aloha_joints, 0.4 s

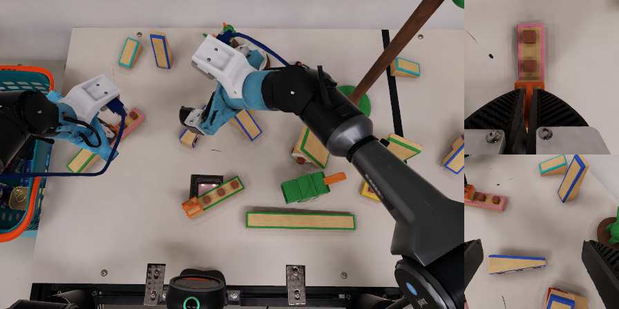R joints 28 106 -81 39 35 -55, 402 37 139, 36 62 -70, 86 -50 0, 94. L joints -5 94 -61 -7 47 45, 348 243 57, 25 -11 -96, -68 -73 -10, 6. Camera 117 -22 690, 28 1 -96, 1 -100 0
[-0.091, 1.636, -1.059, -0.122, 0.815, 0.785, 0.06, 0.485, 1.849, -1.420, 0.676, 0.618, -0.964, 1.00]

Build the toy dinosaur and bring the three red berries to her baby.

[-0.025, 1.696, -1.119, -0.229, 0.909, 0.899, 0.00, 0.485, 1.849, -1.420, 0.676, 0.618, -0.964, 1.00]
